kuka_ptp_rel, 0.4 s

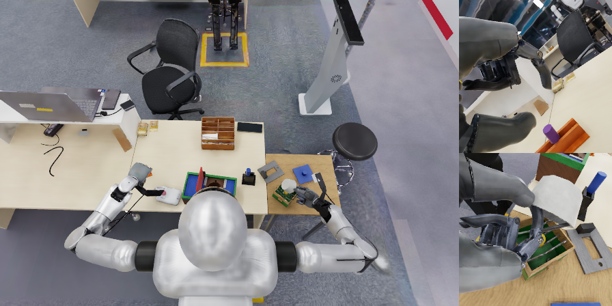R joints -6 -60 34 -85 -81 16 7, 367 -365 161, 12 99 9, 70 -2 -72, 1, tips 40 135 90, 40 141 113, 15 109 55, -1 115 59, -24 114 57. L joints -21 57 -34 -97 -55 -15 -2, 429 384 166, 36 26 -90, -86 47 -21, 37, tips 42 -118 95, 44 -152 129, 17 -105 64, 1 -110 63, -23 -110 63. Camera -118 -38 1402, 48 0 -88, 1 -100 0

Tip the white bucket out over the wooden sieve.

R: PTP_REL {A1 -0.40, A2 0.45, A3 0.35, A4 -0.09, A5 4.42, A6 -0.47, A7 -1.50}
R: GRIP(0.0)
L: GRIP(40.1)
